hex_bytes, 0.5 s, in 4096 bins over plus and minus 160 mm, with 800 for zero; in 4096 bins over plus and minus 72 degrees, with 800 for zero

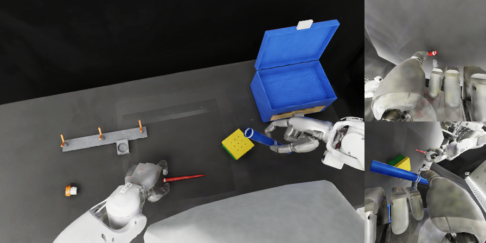R 254 736 247, -76 58 -29, 8 -35 -93, 20, tips -40 -81 196, -37 -107 195, -19 -77 100, 0 -79 94, 19 -84 81. L -53 848 165, 33 94 5, -18 1 98, 25, tips -43 81 195, -40 113 196, -17 76 101, 2 78 95, 22 81 85. Camera 875, 0 92 39, 100 0 0

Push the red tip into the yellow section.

800800800800800800FFF8008008008008008008008008008008008008008008008418268E981B803847DE281F8377E48197B97E1800800800800800800800800800
